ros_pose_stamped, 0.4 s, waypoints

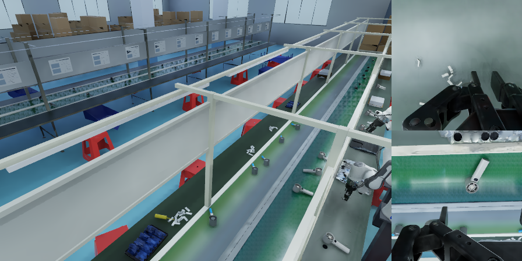R 345 -273 393, 45 1 -89, 2 100 2, 88. L 309 306 53, -4 -2 -100, 17 98 -2, 22. Camera 415 2119 1449, 54 -68 -49, -78 -62 0
right_pose: {position: {x: 0.3451, y: -0.2732, z: 0.3925}, orientation: {x: 0.014, y: 0.973, z: 0.009, w: 0.231}}
right_gripper: {position: 0.0876}
left_pose: {position: {x: 0.3090, y: 0.3056, z: 0.0527}, orientation: {x: -0.086, y: -0.996, z: 0.010, w: 0.018}}
left_gripper: {position: 0.0221}

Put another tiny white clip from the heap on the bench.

right_pose: {position: {x: 0.3451, y: -0.2732, z: 0.3926}, orientation: {x: 0.014, y: 0.973, z: 0.009, w: 0.231}}
left_pose: {position: {x: 0.2958, y: 0.2081, z: 0.0479}, orientation: {x: -0.100, y: -0.995, z: 0.005, w: 0.007}}
left_gripper: {position: 0.0215}
